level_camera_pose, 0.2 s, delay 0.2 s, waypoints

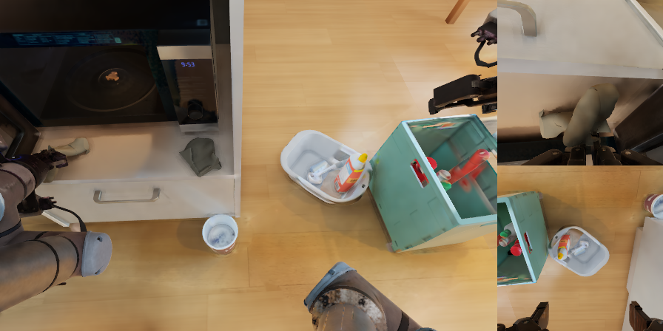R 357 324 316, -1 89 46, -100 0 -2, 88. L -493 581 376, -26 61 75, -96 -12 -24, 9. Camera 649, 2 86 52, 100 -3 0
R589581329499589546400500498088 L377645344474561575404488476009

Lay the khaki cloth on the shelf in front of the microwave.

L372625369462547579410499457000
